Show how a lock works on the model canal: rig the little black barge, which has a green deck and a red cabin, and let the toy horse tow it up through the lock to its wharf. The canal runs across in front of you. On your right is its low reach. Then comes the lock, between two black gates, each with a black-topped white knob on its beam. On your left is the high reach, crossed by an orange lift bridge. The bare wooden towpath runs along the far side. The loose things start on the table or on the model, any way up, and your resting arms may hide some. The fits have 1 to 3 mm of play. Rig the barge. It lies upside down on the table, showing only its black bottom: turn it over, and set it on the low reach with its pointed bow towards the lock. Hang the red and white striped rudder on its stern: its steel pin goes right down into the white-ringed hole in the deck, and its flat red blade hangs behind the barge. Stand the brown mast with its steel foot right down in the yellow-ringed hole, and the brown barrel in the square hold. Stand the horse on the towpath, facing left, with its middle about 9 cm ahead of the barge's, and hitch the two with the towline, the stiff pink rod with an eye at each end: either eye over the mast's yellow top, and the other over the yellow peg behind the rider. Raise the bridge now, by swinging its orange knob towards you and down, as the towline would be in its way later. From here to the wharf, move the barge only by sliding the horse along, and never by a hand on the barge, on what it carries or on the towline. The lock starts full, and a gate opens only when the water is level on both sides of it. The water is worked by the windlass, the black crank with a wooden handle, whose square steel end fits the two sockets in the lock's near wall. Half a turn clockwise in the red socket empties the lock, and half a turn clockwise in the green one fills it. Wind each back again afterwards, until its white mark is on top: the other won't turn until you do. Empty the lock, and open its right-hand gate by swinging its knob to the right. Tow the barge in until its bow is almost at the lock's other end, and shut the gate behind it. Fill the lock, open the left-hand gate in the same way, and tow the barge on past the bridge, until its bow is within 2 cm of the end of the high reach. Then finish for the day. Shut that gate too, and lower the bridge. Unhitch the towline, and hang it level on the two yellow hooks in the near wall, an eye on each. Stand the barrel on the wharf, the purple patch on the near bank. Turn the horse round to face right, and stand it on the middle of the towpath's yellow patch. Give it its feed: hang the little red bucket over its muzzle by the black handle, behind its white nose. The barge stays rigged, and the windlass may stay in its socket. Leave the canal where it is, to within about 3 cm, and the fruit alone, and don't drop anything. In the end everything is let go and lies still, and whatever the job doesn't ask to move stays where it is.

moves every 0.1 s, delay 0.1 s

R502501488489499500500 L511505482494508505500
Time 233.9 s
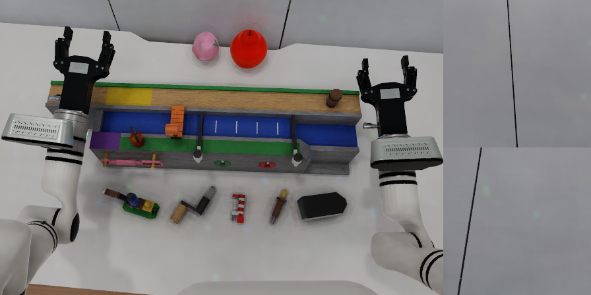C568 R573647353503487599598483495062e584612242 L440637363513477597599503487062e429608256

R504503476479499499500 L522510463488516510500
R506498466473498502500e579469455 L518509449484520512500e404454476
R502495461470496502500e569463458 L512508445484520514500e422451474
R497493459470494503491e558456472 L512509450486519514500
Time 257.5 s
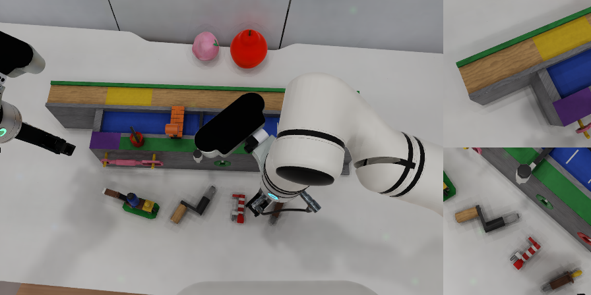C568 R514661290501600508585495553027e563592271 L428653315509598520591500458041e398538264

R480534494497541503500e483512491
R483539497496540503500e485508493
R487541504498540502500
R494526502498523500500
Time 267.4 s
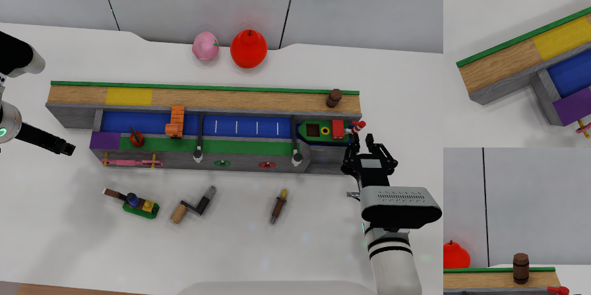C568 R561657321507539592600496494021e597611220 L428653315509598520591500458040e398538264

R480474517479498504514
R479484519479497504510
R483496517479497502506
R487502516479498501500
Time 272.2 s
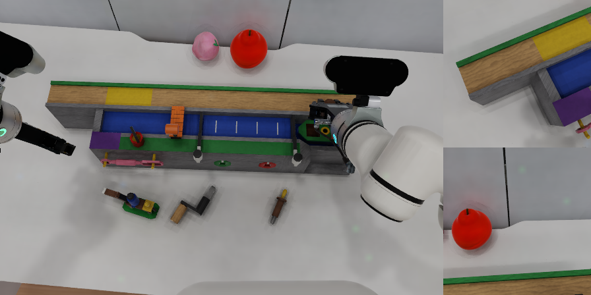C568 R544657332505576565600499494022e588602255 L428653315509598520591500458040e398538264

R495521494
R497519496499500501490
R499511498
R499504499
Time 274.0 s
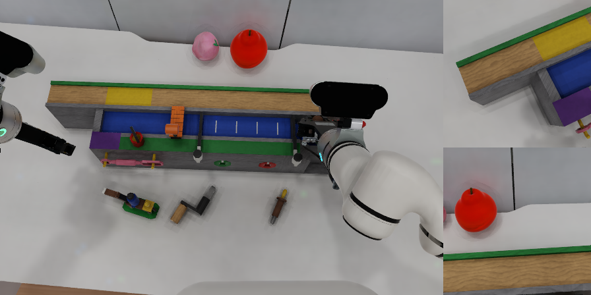C568 R543665331504576565600500494022e586606252 L428653315509598520591500458040e398538264

R500503499
R500505500
R500508499
R501508499
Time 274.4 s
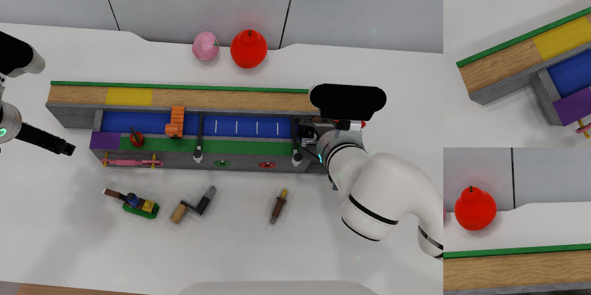C568 R543667331504576565600500493022e586606252 L428653315509598520591500458040e398538264

R500507499
R500505500
R500505499
R501503499
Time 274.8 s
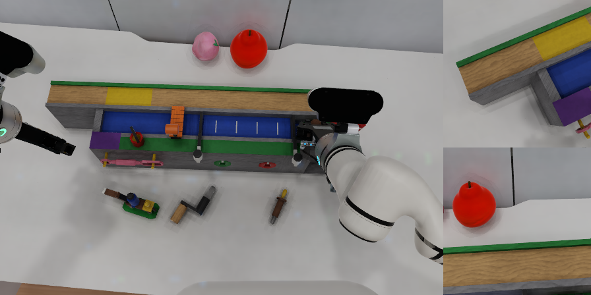C568 R543669331504576565600500494022e586607251 L428653315509598520591500458040e398538264

R501502499
hold
hold
R501501499499501500514
R501501499499501500509
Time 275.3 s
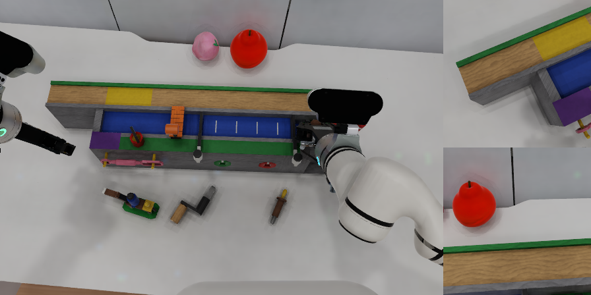C568 R543669331504576565600500493024e586607251 L428653315509598520591500458040e398538264

R500501500500500500505
hold
hold
hold
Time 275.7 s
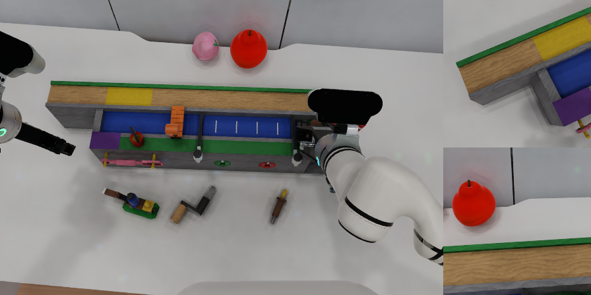C568 R543669331504576565600500493031e586607251 L428653315509598520591500458040e398538264

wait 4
R500492493
R500485487
R498481485
R499481484
R513484478493504502500
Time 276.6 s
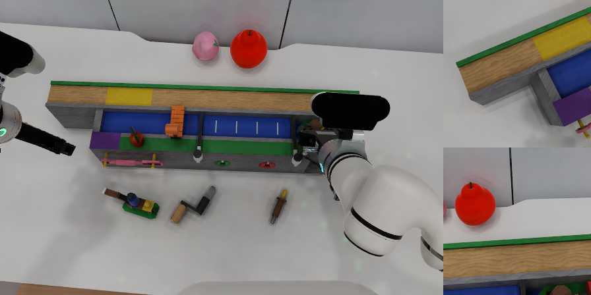C568 R543663325505576564600500493031e587606251 L428653315509598520591500458040e398538264

R528487473486508505500
R523488467483511505500
R509493458481513506500
R482505457481511506500
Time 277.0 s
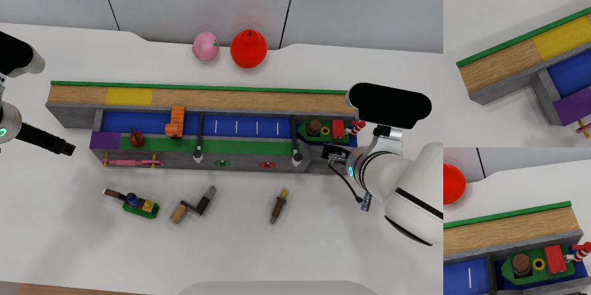C568 R550660308506591541597504476031e586605252 L428653315509598520591500458040e398538264

R467515461482511504500
R455526468484509503500
R453532476487507503500e465500513
R454535483489506502500e470495513
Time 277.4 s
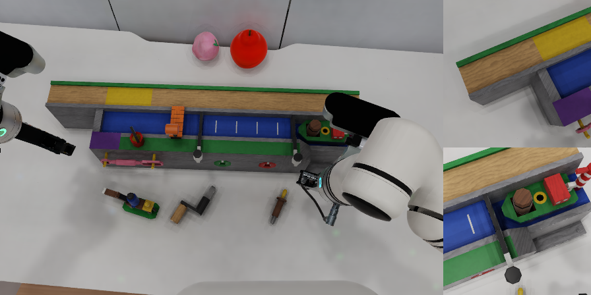C568 R535670295505598518592502460031e574607257 L428653315509598520591500458040e398538264

R460534491491505500500
R476520496495502500500
R491506498
hold
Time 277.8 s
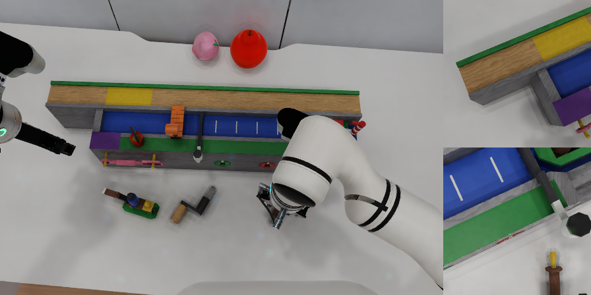C568 R525679292506599510590499456031e565606259 L428653315509598520591500458040e398538264

hold
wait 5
R503505506
R506511512
R509514515500501501500
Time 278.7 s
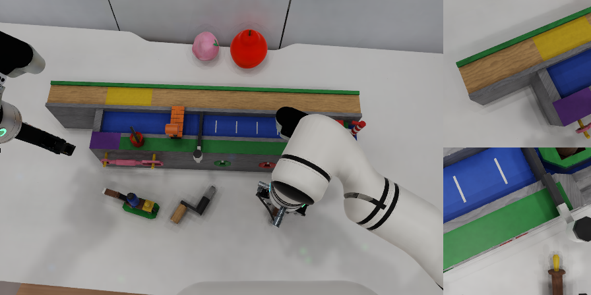C568 R525681295505599510591500458031e566605260 L428653315509598520591500458040e398538264

R510514516e511490510
R508517510e509491509
R507518508
R504517502
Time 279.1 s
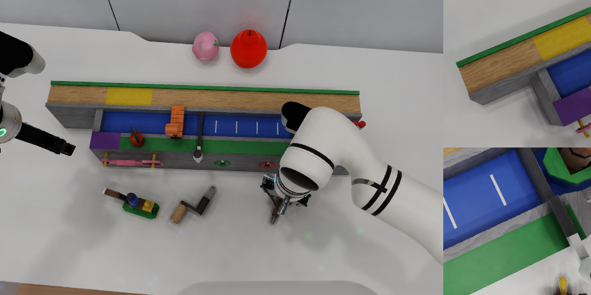C568 R528687300504599511590501457031e568604262 L428653315509598520591500458040e398538264

R502516500
R501512499e501496504
R501509499e503494506
R503503503
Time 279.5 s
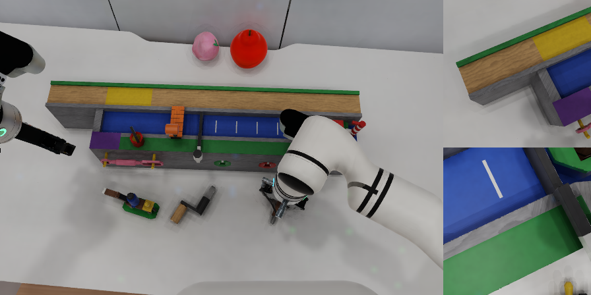C568 R527693299504599510590501457031e567603262 L428653315509598520591500458040e398538264

R504500502
R503500501
R503500501
hold
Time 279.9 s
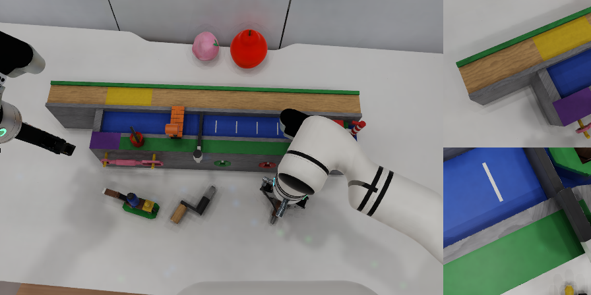C568 R528693300504599510590500457030e568603262 L428653315509598520591500458040e398538264

hold
hold
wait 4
R499500500500499500479
R499500500500499500479
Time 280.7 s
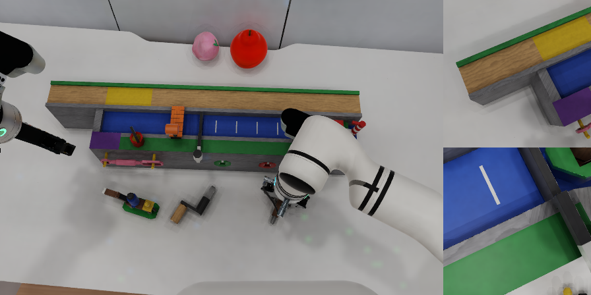C568 R528693300505599510590500457022e568603263 L428653315509598520591500458040e398538264

R500500500500500500487
R500500500500500500490
R500500500500500500490
R500500500500500500490
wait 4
R500488500
R500475500
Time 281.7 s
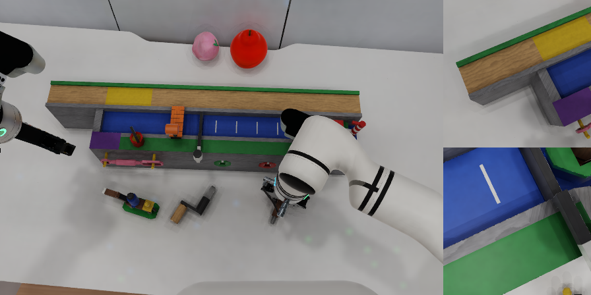C568 R528691299505599510590500457020e570602263 L428653315509598520591500458040e398538264

R501458498508496501490
R502447494516493501490
R505443491517490501490e528490501
R507441494516489500490e522486506
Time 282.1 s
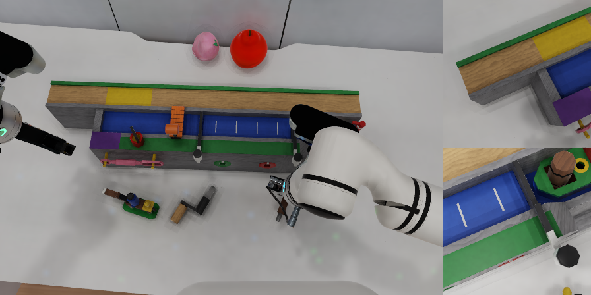C568 R528671297502596527593508464020e577599264 L428653315509598520591500458040e398538264

R515443505515488498490
R517446512514486497490
R524458525516486496490
R526470534517486495490
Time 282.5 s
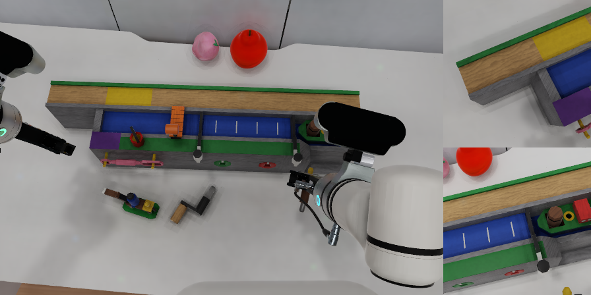C568 R535650302498588547598510486020e587593264 L428653315509598520591500458040e398538264

R526486535520488496490
R521496534523490498490
R517505524522492498490
R513507520522493499490
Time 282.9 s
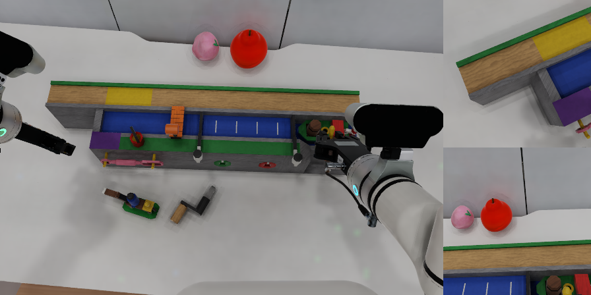C568 R543645317492567574600507504020e601591255 L428653315509598520591500458040e398538264

R511510515522495500490
R511510514522496500490
R508512510521496500490
R506511509520497500490e494527457
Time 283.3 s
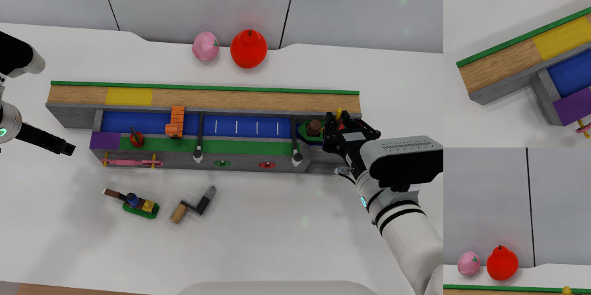C568 R546645325486537592599505514020e606598238 L428653315509598520591500458040e398538264

R505511508519498500490e486528463
R505511508518499501490
R504511507516499499490
R503510506515499499490
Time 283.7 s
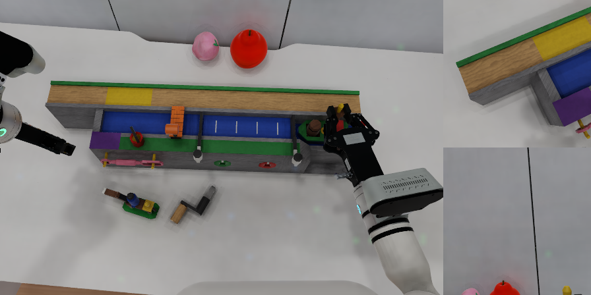C568 R548648328482510598598503518020e601608229 L428653315509598520591500458040e398538264

R502512505510499499490e476517497
R500515504506499498490e478515495
R502519501
R501520500
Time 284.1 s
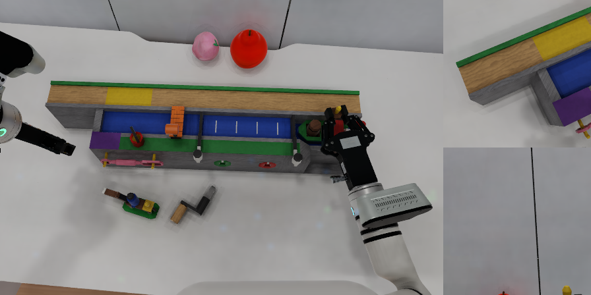C568 R549653330481500598598500519020e593613229 L428653315509598520591500458040e398538264

R499511501
R498502501
R498498500
hold
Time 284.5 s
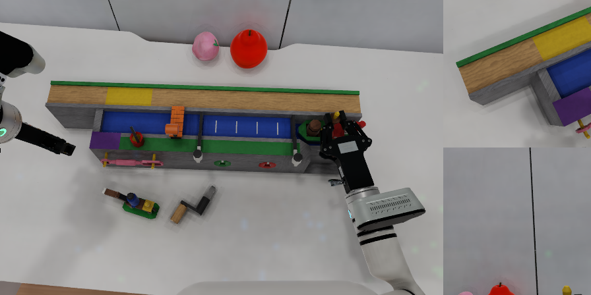C568 R549656330481500598598500519020e589615229 L428653315509598520591500458040e398538264

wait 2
R499500501
R499502501
R500502501
hold
R500502500e495504493
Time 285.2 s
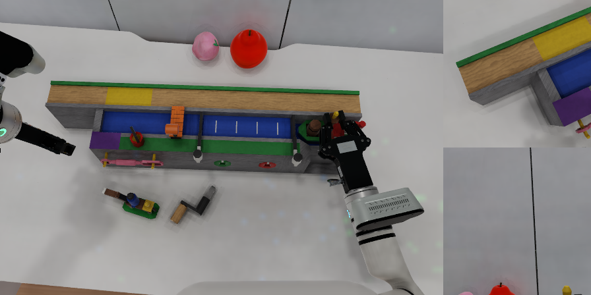C568 R548656330481499598598500519020e589615229 L428653315509598520591500458040e398538264

R499503500e494504492
R503506500
R502505500
R501506500
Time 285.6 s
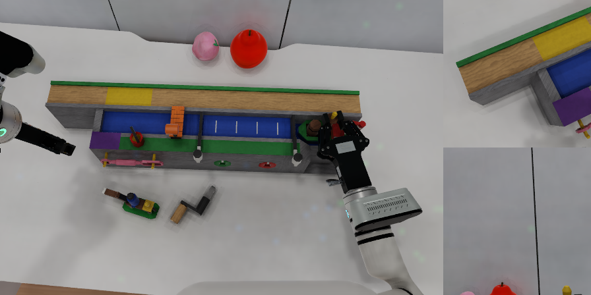C568 R548658330481499598598500519020e587616228 L428653315509598520591500458040e398538264

R500507500
R500505500
R500504500
R500505501
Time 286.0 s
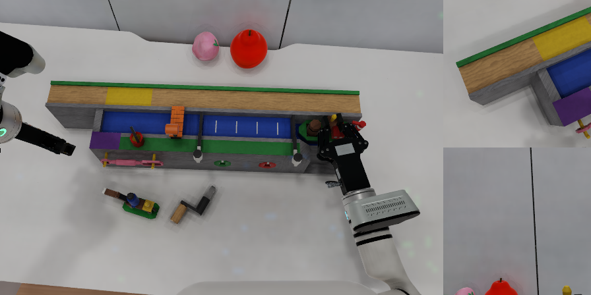C568 R548659330481499598598500519020e585617228 L428653315509598520591500458040e398538264

R500506501
R500505500
R500502500
hold
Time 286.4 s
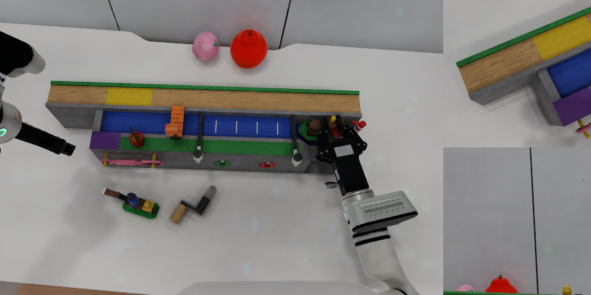C568 R548661330481499598598500519020e584617229 L428653315509598520591500458040e398538264

Re497502497
Re497502497
R501502500
hold
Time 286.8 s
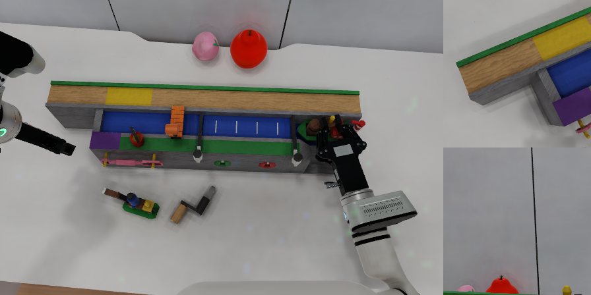C568 R548661330481499598598500519020e583617228 L428653315509598520591500458040e398538264

hold
R500500500500500500514
R500500500500500500509
R500501500500500500505
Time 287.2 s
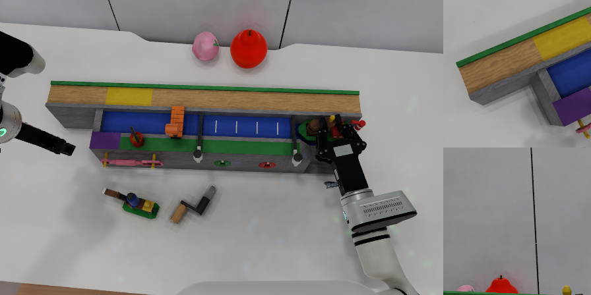C568 R548661330481499598598500519029e583617228 L428653315509598520591500458040e398538264

hold
hold
hold
hold
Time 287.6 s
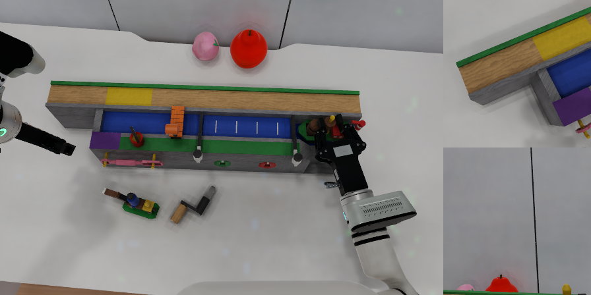C568 R548661330481499598598500519028e583617227 L428653315509598520591500458040e396539263

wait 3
R503500490 L511512484503513496500
R505500480 L523523469506526491500
R506501476 L525531456507528489491
R506501476 L525532457509527489491
R512498481490500497500 L525532456509526489493e477547460
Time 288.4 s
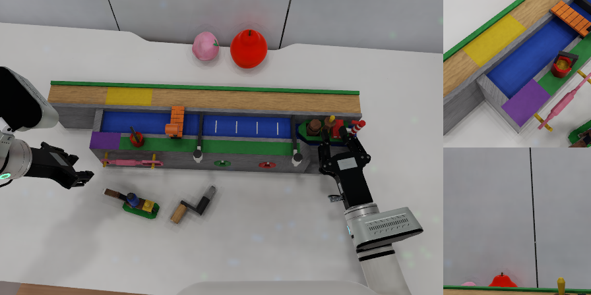C568 R549661322481499598598500519029e589615220 L439663302532592524561499421033e390548254

R519496486479500495500 L523531458508522489500e481555452
R522490487475499496500e549465454 L510522469502509493500
R520491486475499496500e532470457 L503511482497499497500
R509489490486499500500
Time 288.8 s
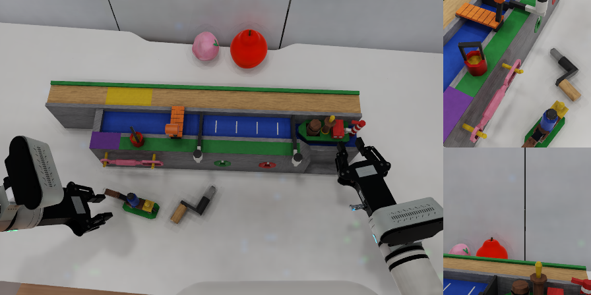C568 R559662317484534593598496519029e603606210 L445671292545586522544500410031e385561243

R506487494489499501505
R507496493488499498505
R510491492484498497500
R515493489477497494500
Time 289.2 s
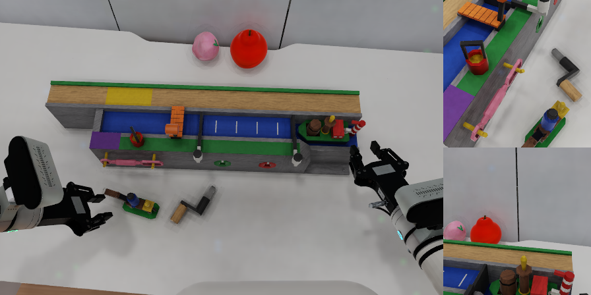C568 R561661312483553583598501519033e613593214 L445671292545586522544500410031e385561243

R521486492477497492500
R521485492477497492506
R522486492477497492506
R524485495478497492500
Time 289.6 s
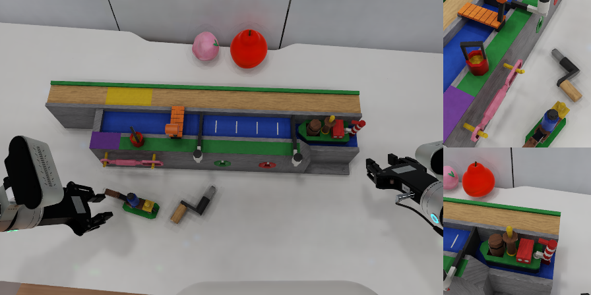C568 R569658306487582556598501522038e620565238 L445671292545586522544500410031e385561243

R524485496478497492500
R525484499478498492500
R523484500478499494500
R514487504487501497500
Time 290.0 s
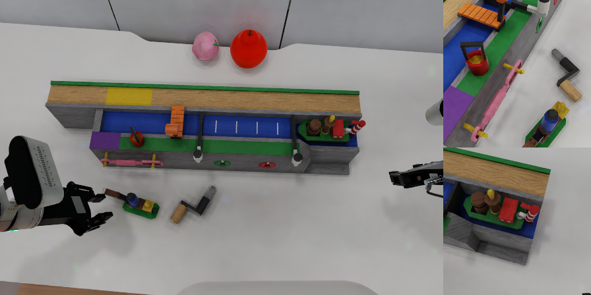C568 R578655300493597524596500527038e614542251 L445671292545586522544500410031e385561243

R506492507496502499500e499501502
R502498503e503505498
R501501498
R501501498
